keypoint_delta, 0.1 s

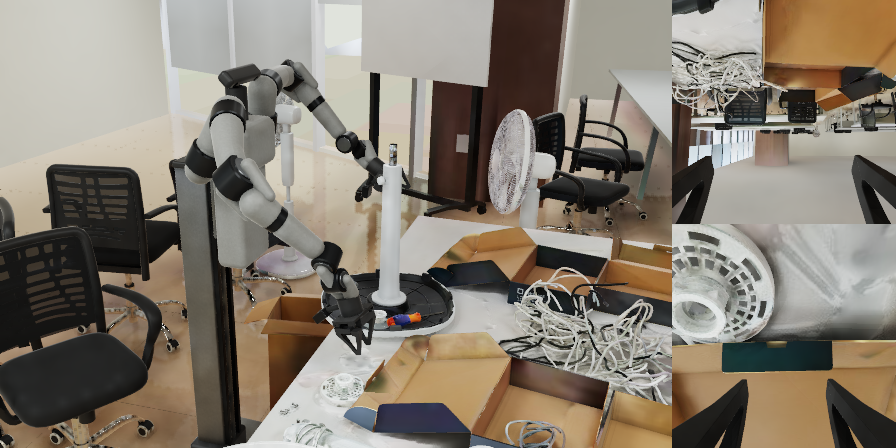R 65 860 1483, 28 95 -12, 50 -4 87, 50. L 216 656 2127, 75 57 -33, 41 0 91, 89. Camera 965, 0 34 94, 100 0 0

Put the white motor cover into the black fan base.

R469497466471500491500503482 L500500500502500504498500496
